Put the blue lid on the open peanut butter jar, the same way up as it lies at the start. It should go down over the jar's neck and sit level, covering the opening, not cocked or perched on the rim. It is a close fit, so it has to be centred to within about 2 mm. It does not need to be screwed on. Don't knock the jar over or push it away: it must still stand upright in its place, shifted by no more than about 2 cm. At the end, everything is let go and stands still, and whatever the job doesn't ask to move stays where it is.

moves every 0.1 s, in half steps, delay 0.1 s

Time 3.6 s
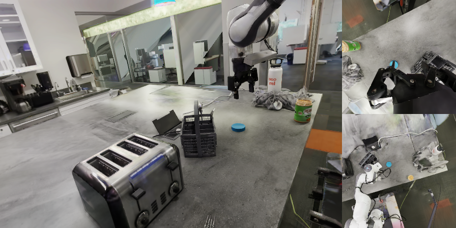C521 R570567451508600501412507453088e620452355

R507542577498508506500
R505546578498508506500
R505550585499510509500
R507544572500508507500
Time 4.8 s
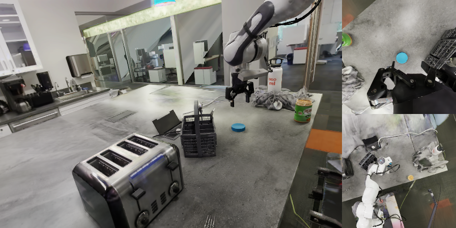C521 R575588479502600500406501466088e612469379

R502564547
R502560537
R499554531
R499548526
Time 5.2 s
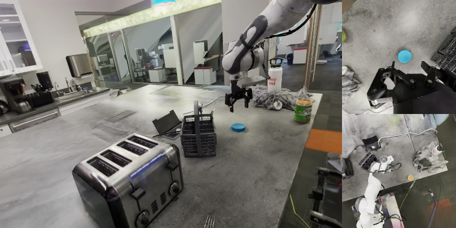C521 R576598485502600500406502467088e610476386

R498536521
R499530516
R498524511
R497522508
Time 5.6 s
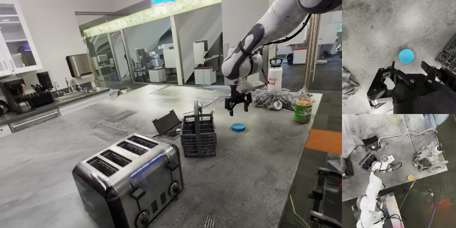C521 R576603487502600500406502467088e608480389

R498520506501498506500
R497520505501498506500
R499522504
R498518503
